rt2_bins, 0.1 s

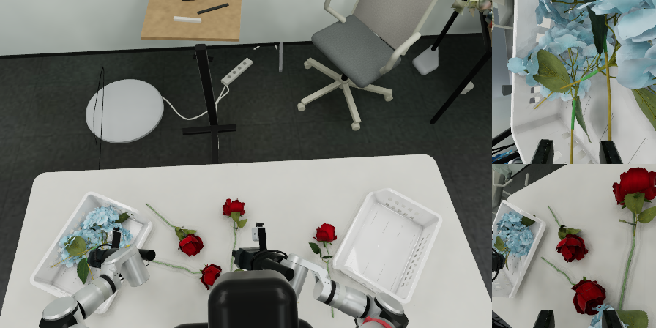R 317 -6 246, 45 58 -68, 14 -79 -59, 36. L 347 507 132, 25 71 -66, -5 -67 -74, 35. Camera 44 -10 1417, 46 -2 -89, -4 -100 0

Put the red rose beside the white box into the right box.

0 128 128 128 128 128 128 151 128 128 130 128 128 128 153
